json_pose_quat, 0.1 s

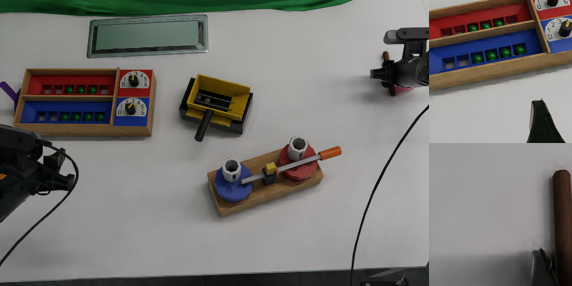R 497 -385 18, 50 -2 -87, -4 -100 0, 38. L 261 309 208, 71 -13 -70, -25 -96 -8, 33. Camera -13 15 858, 39 2 -92, -4 -100 -4
{"right": {"position": [0.497, -0.385, 0.018], "rotation": [0.005, 0.966, -0.018, 0.259], "gripper": 0.038}, "left": {"position": [0.261, 0.309, 0.208], "rotation": [0.013, 0.911, -0.133, 0.390], "gripper": 0.033}}

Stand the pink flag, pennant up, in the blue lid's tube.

{"right": {"gripper": 0.039}, "left": {"position": [0.249, 0.310, 0.215], "rotation": [0.037, 0.909, -0.082, 0.408], "gripper": 0.034}}
